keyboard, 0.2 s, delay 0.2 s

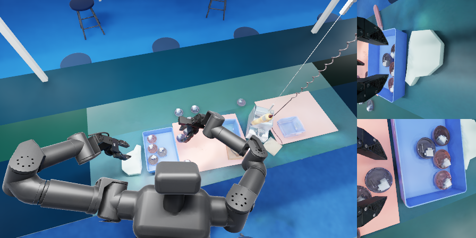R 41 1206 574, -50 87 -2, -6 -1 100, 74. L -263 1108 418, 48 86 13, -27 0 96, 61. Camera 1272, 2 87 50, 100 -2 0

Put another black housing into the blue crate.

R> f18 s2 L> x1
